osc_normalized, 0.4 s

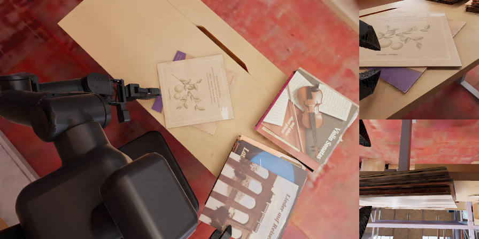R 226 -295 23, 90 32 -30, 28 11 95, 93. L 217 345 39, 71 -26 -66, -62 23 -75, 33. Camera 160 29 1232, 7 14 -99, 88 -47 0

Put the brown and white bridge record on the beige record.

[-0.065, -0.021, 0.151, 0.036, -0.085, -0.001, 0.26, -0.134, -0.009, 0.231, -0.086, -0.180, -0.050, 0.28]
